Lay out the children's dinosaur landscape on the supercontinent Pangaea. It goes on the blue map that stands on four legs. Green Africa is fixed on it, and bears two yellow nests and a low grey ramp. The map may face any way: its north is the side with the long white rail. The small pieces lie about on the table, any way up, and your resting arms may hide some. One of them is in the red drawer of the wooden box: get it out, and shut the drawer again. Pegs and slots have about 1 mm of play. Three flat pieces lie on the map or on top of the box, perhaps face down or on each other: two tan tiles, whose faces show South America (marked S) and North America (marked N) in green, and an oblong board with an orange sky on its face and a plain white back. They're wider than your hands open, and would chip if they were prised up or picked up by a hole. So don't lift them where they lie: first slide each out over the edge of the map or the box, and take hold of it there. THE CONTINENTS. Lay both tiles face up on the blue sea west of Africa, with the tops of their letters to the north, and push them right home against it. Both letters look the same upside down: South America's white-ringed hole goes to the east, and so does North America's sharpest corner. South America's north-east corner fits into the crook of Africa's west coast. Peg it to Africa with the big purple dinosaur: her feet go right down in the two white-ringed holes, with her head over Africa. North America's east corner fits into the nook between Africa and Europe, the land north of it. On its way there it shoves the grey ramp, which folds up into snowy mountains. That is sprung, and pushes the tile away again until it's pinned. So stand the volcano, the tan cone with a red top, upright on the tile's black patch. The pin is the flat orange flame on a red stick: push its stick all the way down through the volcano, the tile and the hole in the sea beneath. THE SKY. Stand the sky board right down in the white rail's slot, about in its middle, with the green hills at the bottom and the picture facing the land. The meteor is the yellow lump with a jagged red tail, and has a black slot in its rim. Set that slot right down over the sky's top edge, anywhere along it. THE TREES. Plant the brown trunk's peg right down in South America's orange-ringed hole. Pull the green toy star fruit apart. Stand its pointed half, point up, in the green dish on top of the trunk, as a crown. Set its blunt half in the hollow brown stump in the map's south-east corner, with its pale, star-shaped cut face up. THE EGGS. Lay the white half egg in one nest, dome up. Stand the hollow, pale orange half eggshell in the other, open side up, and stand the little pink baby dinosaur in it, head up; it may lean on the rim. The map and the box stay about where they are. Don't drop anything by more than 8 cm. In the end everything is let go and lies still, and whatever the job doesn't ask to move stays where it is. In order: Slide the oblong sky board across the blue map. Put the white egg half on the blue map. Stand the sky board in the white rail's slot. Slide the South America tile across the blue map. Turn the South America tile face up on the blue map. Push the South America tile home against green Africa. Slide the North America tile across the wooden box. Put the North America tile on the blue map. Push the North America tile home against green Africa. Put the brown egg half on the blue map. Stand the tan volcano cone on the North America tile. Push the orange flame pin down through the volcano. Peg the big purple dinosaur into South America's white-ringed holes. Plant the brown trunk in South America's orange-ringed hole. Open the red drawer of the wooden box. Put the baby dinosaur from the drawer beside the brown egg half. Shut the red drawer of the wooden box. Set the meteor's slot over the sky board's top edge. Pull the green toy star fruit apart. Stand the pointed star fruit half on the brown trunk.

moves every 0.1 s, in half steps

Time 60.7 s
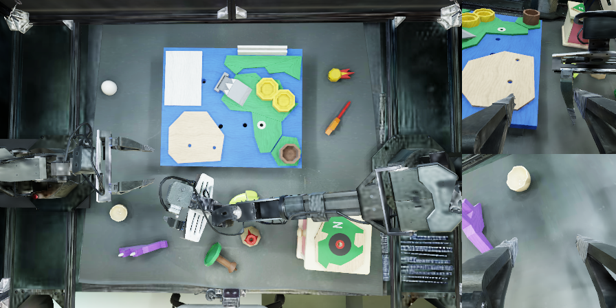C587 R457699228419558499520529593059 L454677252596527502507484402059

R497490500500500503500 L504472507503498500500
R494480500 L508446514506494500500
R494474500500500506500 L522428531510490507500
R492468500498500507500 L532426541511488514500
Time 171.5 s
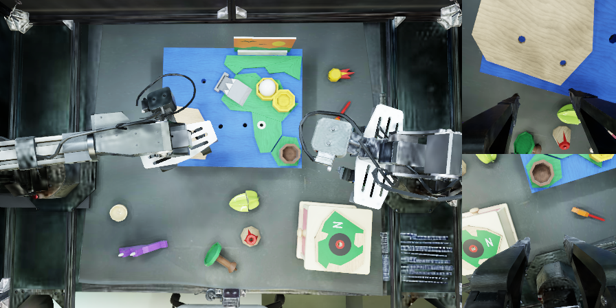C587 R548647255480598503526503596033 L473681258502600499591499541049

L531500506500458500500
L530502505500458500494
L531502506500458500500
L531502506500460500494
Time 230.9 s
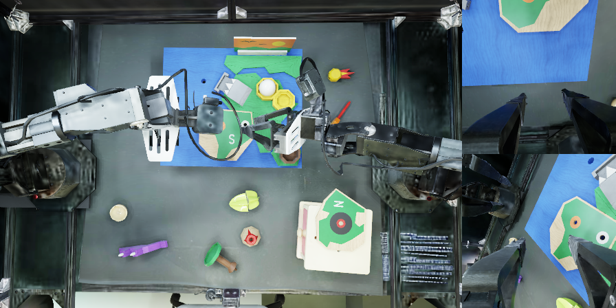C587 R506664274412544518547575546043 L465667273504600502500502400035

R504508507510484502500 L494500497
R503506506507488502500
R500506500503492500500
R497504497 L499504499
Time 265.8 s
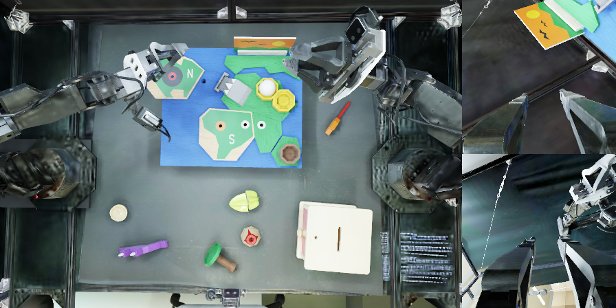C587 R519622294404484521478593472021 L475655309580538546455589504031

L514486506
L510490504
L507494502
L503496503
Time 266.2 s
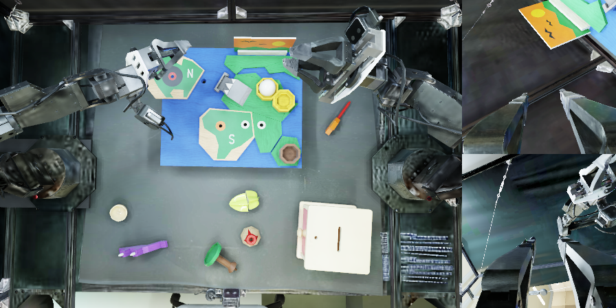C587 R519622294404484521478593472021 L476654309581537546456590504031

hold
hold
hold
hold
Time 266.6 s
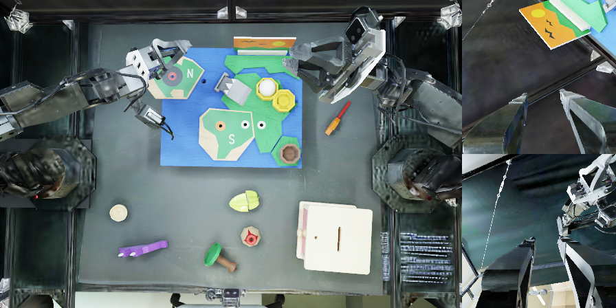C587 R519622294404484521478593472021 L476654309581537546456590504031

hold
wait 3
L494506520491486503500
L488512539483474505500
L481520546477464508500
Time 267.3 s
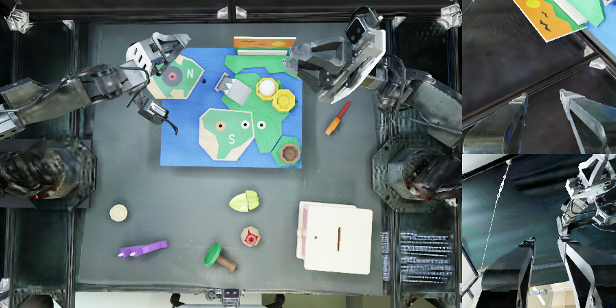C587 R519622294404484521478593472021 L475655314575542550455589493031

L478524546476462510500
L477526539477464511500
L477526534476466510500
L477528525473466510500
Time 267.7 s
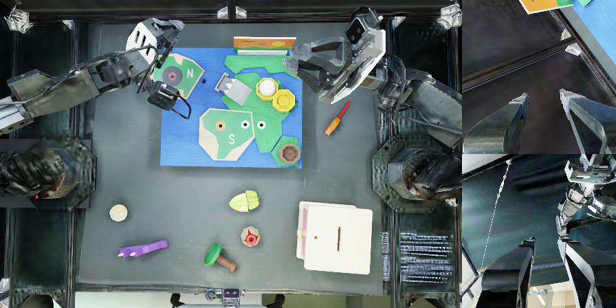C587 R519622294404484521478593472021 L471660321560554559455584469031

L476530521470466510500
L474530514470466510500
L474530508470468510500
L476530501469470511500
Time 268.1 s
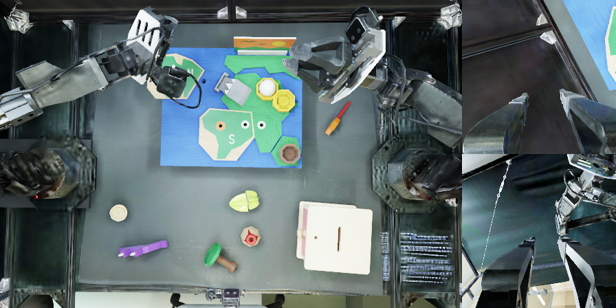C587 R519622294404484521478593472021 L467665324545568558459573446031

L476530495469470511500
L476528490469470511500
L475528486467470512500
L476526478467472512500
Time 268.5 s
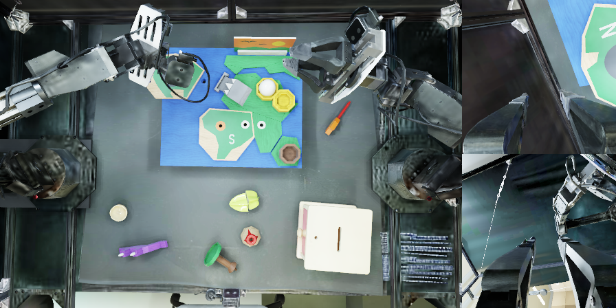C587 R519622294404484521478593472021 L463670323531580552466560428031

L478524474467472512500
L481522469466474514500
L481520466466474514500
L481518460464476515500
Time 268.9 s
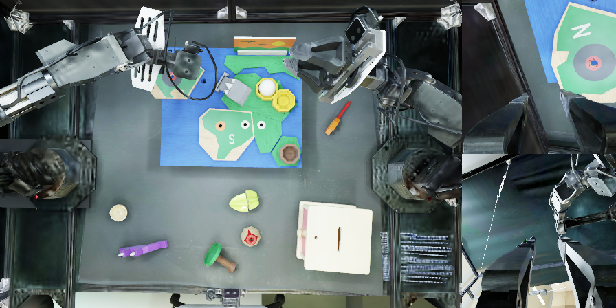C587 R519622294404484521478593472021 L460675318517591538476541412031

L482514459464476515500
L484512457464476515500
L486510457464476515500
L486514466464476512500
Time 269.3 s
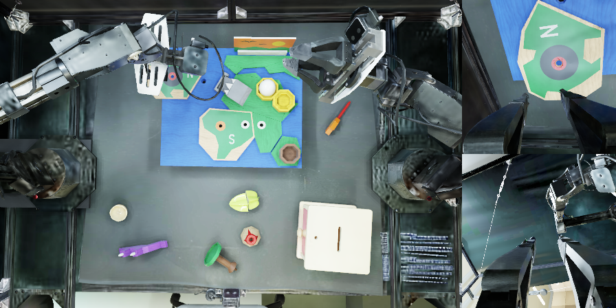C587 R519622294404484521478593472021 L458679310503599516489516402031

L488520476465476509500
L489524489476482507500
L490524496487490504500
L494522497494496503500
